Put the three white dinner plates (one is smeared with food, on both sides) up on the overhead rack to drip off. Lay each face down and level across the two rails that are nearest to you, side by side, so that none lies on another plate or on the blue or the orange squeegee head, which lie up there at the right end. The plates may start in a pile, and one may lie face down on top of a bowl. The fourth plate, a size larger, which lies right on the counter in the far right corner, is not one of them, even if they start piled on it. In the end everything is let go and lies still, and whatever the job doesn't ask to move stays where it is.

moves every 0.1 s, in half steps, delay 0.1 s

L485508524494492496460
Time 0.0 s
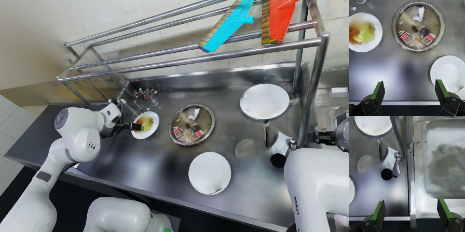C544 R561642321514588546596500471088e502600183 L389641378515587547596499472087e362599230

L468514549489486491460
L452520571483478487460
L460514566484482490466
L459516574484480489481
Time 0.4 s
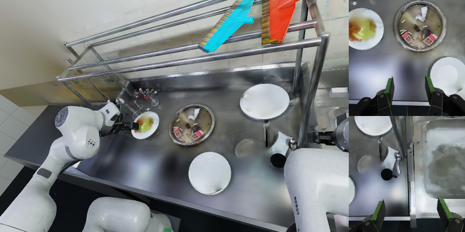C544 R561642321514588546596500471088e502600183 L385643382515588545597495477052e362595234

L459518581483476487492
L454520585482474485500
L449526588482470483500
L446532591483470480500
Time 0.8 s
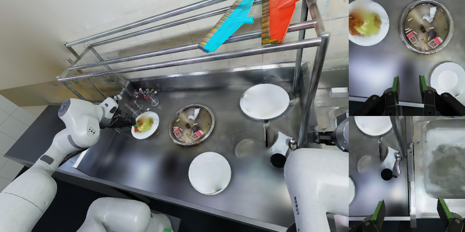C544 R561642321514588546596500471088e502600183 L380646390516590540598489486038e364586244

L447536589485470480500
L444542586487470479500
L444544579489470478500
L443546578493470477500
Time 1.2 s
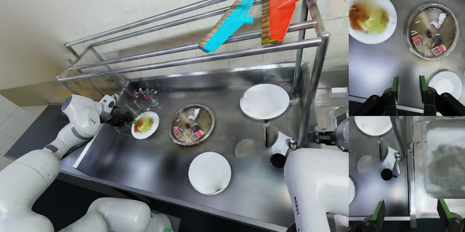C544 R561642321514588546596500471088e502600183 L371653402519592535598478503038e365578261

L460530557494478483500
L461534553498480482500
L460536551501482479500
L450544554504480473500
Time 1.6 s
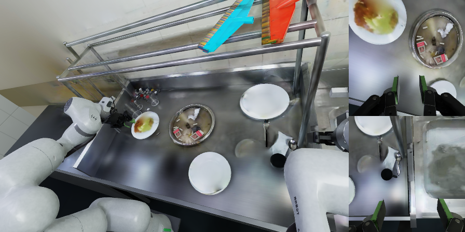C544 R561642321514588546596500471088e502600183 L363661409523591534594470517038e365574272

L462534544502488480500
L457538543504488480500
L456538546505486477500
L447544549506484475500
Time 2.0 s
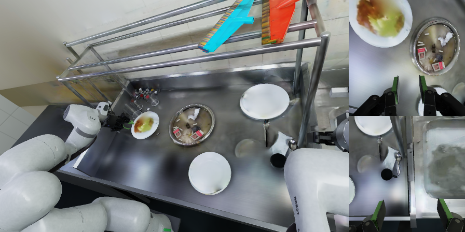C544 R561642321514588546596500471088e502600183 L356667413530588537588459525038e364573280

L433552547508484472500
L427556547508484474500
L427556547508484474500
L428554545506486475500
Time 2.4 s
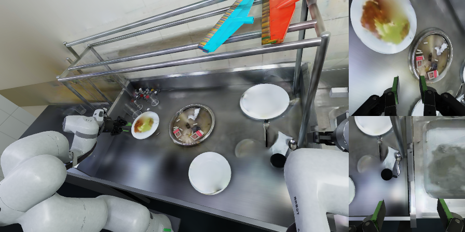C544 R561642321514588546596500471088e502600183 L347675417539581544577445532038e363573290

L428552543508488472500
L425550541508488472500
L421552541508488474500
L416556540508488474500
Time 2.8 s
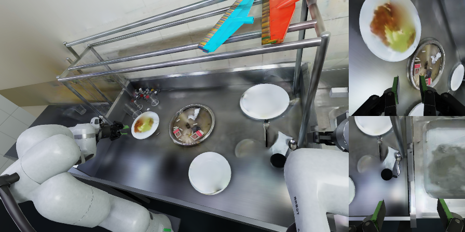C544 R561642321514588546596500471088e502600183 L337683420548572551564432535038e365574306

L415558536511490475500
L421558534511490477500
L431554533510492480500
L447546532509494482500
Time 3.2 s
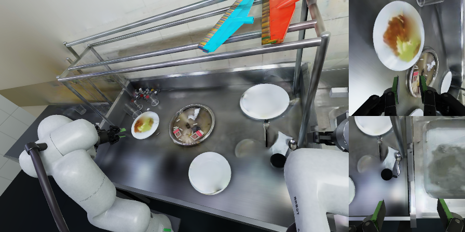C544 R561642321514588546596500471088e502600183 L326691424553563557552423537038e367580325

L459534530510496484500
L467524528511496488500
L478510522510498491500
L485508520508498493500
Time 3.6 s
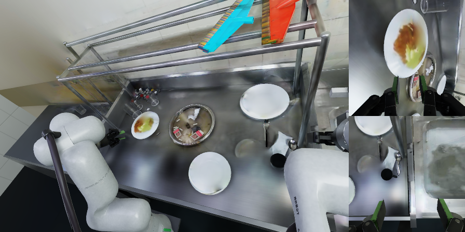C544 R561642321514588546596500471088e502600183 L320698426556557560545418537038e364587336

L492504520509500495500
L494506521509500495500
L494508521509500495500
L492512521509500495500
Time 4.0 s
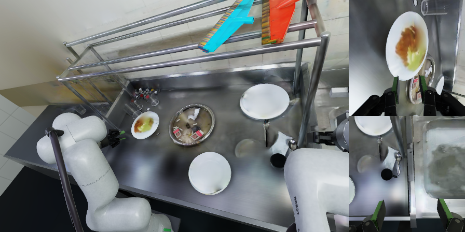C544 R561642321514588546596500471088e502600183 L319700427556556561542417536038e363589338

L492512520507500496500
L493508517508500498500
L494502515508500498500
L496496512508500498500
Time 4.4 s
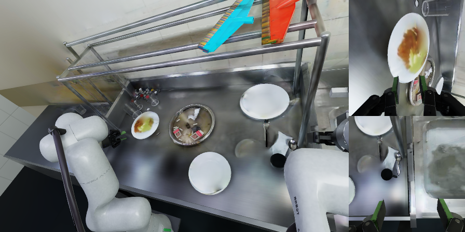C544 R561642321514588546596500471088e502600183 L319702429557555562541416536038e362591341

L495492510508500498500
L495490510508500498500
L495490510508500498500
L496494508
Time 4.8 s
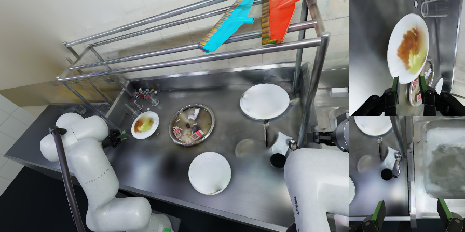C544 R561642321514588546596500471088e502600183 L319702429557554562540416535038e362591341

L497498505
hold
hold
hold
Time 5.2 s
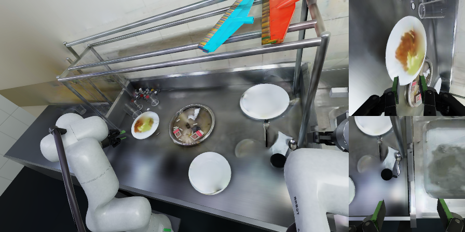C544 R561642321514588546596500471088e502600183 L318701430557552564540415534038e361592341

hold
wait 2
L494518496511502490500
L489536493523502480500
L484558490530502471500
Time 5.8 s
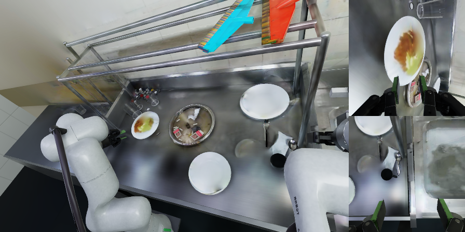C544 R561642321514588546596500471088e502600183 L319701430559548565538413531038e359594343

L477574489533502466500
L479580494533504466500
L484578501533506466500
L497572516533506466500
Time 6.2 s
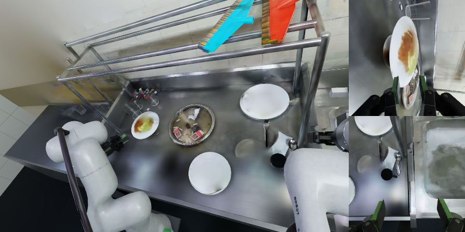C544 R561642321514588546596500471088e502600183 L317708428565528571524404516038e349603348

L509566529534506463500
L529550543527506472500
L537536549517506482500
L541518548509506489500
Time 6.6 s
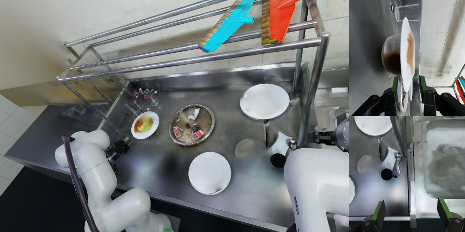C544 R561642321514588546596500471088e502600183 L317719431568501573505400496038e336623353

L537502543504506494500
L532492534
L525494525
L520498517
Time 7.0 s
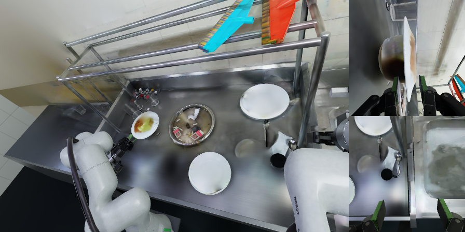C544 R561642321514588546596500471088e502600183 L322720437570494572501400491038e335628355

L520502517
L522504516494500500500
L523504518494500500500
L523506520492500502500
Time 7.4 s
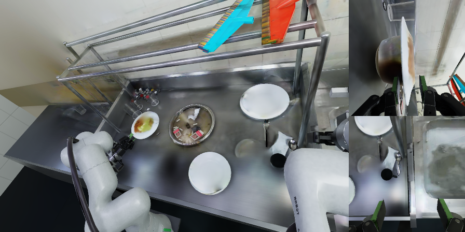C544 R561642321514588546596500471088e502600183 L323720438570493571501401490038e335628355

L523506520492500502500
L520508517490500503500
L516506511490500503500
L513506508490500503500
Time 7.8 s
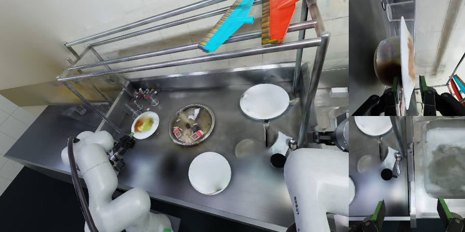C544 R561642321514588546596500471088e502600183 L325720440570492571500401489038e336628356

L511506507492500502500
L511506507492500502500
L511506507492500502500
L511504507492500502500
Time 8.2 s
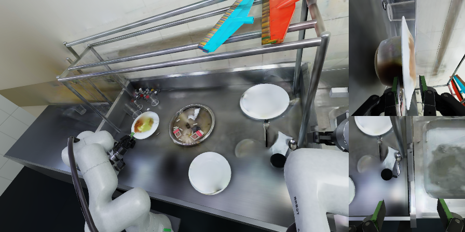C544 R561642321514588546596500471088e502600183 L326720441570493571501401490038e336628356

L510500505494500500500
L505494503
L499492498
L496492495
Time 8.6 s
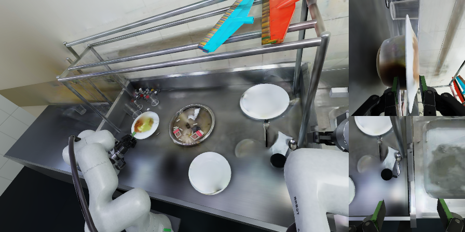C544 R561642321514588546596500471088e502600183 L327721442570495571501400492038e338628356

L498496494
L500498494
L501500496
hold
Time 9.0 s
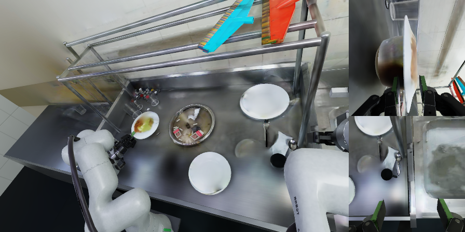C544 R561642321514588546596500471088e502600183 L327720442570496572501400493038e338627356

hold
hold
hold
L500498500501502502462
L500498500501502502462
